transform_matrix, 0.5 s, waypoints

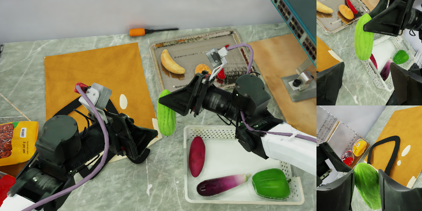R 353 -6 212, 53 85 -6, 57 -40 -72, 38. L 275 66 222, 61 -76 -23, -59 -63 51, 81. Camera 21 38 804, 46 -3 -89, -8 -100 -1
right matrix: 0.630 0.570 0.528 0.353 -0.347 -0.402 0.847 -0.006 0.695 -0.717 -0.055 0.212; gripper: 0.038
left matrix: 0.528 -0.592 0.609 0.275 0.173 -0.627 -0.759 0.066 0.831 0.506 -0.229 0.222; gripper: 0.081

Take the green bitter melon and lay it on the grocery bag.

right matrix: 0.578 0.612 0.539 0.357 -0.389 -0.374 0.842 0.000 0.717 -0.697 0.022 0.240; gripper: 0.000
left matrix: 0.522 -0.585 0.621 0.276 0.189 -0.631 -0.753 0.064 0.832 0.510 -0.219 0.221
